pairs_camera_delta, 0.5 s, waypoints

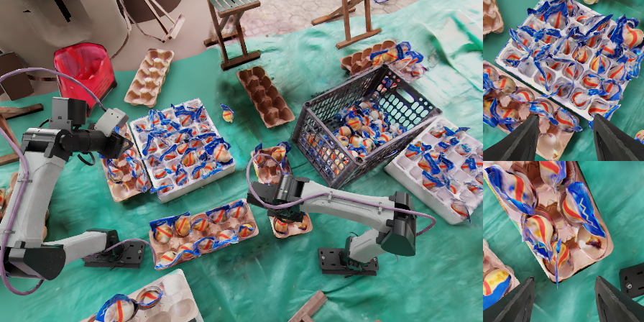R 144 156 829, 17 27 95, 96 15 -22, 52. L -360 -61 788, 29 -7 95, 85 47 -23, 46. Camera 966, 2 -47 -88

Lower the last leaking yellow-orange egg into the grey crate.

R: position x=-19 y=+38 z=+8 rotation rx=-1.0 ry=+2.7 rz=+5.8 grip=-1 | L: position x=+0 y=+0 z=+0 grip=+1
